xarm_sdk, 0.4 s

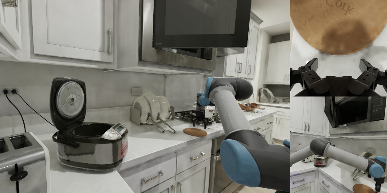R 668 -540 21, 0 0 -100, 97 25 1, 85. Camera -21 568 393, 80 -59 -9, -59 -81 3
arm.set_servo_cartesian([668.3, -540.3, 20.8, 179.7, -0.1, 104.5])
arm.set_gripper_position(850)

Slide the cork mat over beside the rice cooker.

arm.set_servo_cartesian([665.9, -530.6, 10.0, 179.7, -0.1, 104.5])
